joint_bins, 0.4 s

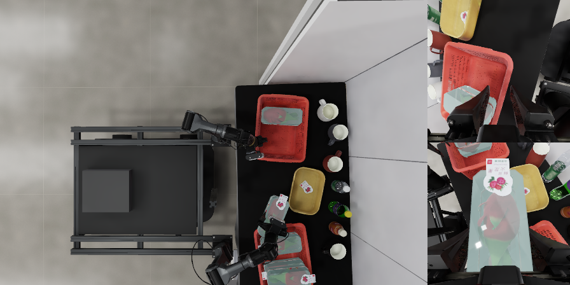R joints 25 75 -70 22 66 -44, 240 -104 213, 20 49 -85, 91 -41 -2, 85. L joints -18 47 -43 -1 67 66, 169 250 148, 36 -15 -92, -93 -16 -34, 40. Camera -14 244 2011, -2 1 -100, 100 -1 -2

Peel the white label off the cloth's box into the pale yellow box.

146 150 120 142 129 93 192 61 127 128 175 129 105 101
